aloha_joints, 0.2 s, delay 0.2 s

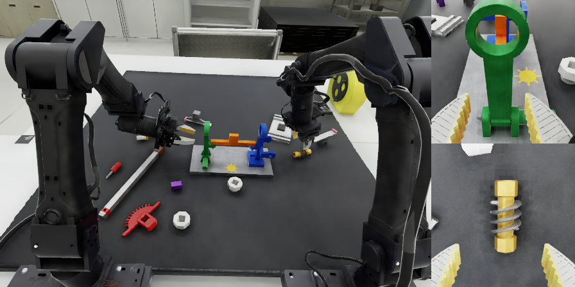R joints 12 121 88 -57 14 80, 401 -235 67, 7 -25 -97, -94 -35 3, 52. L joints 4 123 68 -33 75 89, 360 107 101, 3 -96 -26, -100 -2 -1, 35. Camera -155 38 522, 76 -1 -65, 2 -100 4
[0.063, 2.149, 1.187, -0.577, 1.302, 1.548, 0.40, 0.208, 2.114, 1.540, -0.986, 0.253, 1.400, 0.59]

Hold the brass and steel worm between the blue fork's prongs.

[0.063, 2.149, 1.187, -0.577, 1.302, 1.548, 0.41, 0.201, 2.138, 1.555, -0.999, 0.249, 1.407, 0.59]
